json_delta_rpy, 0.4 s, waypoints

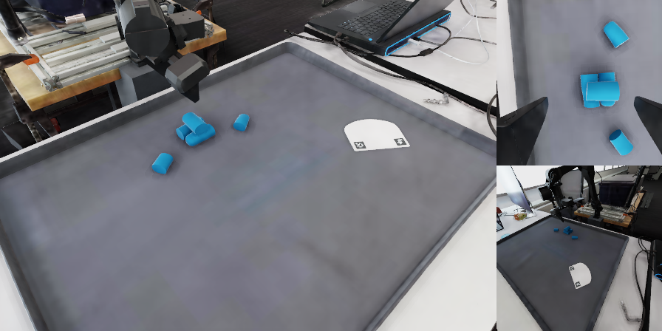R 348 -86 114, 2 31 -95, 100 -6 0, 86. Camera 842 -363 466, -52 47 -71, 66 75 1

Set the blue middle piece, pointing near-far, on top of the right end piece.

{"done": true}
